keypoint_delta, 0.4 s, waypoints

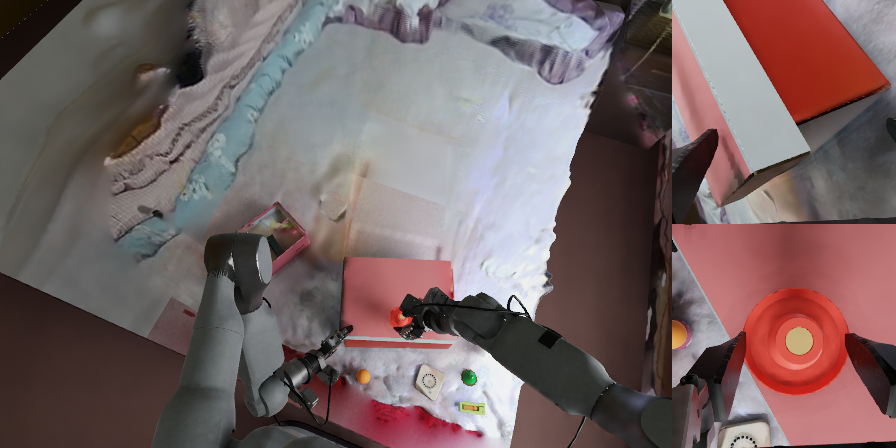R 176 1100 262, -35 91 21, 53 0 84, 65. L 24 1191 236, 60 55 58, -42 83 -36, 100. Camera 1289, 0 90 44, 100 0 0

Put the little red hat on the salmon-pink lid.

R496515526508499515490499488 L500500500502496502498503498
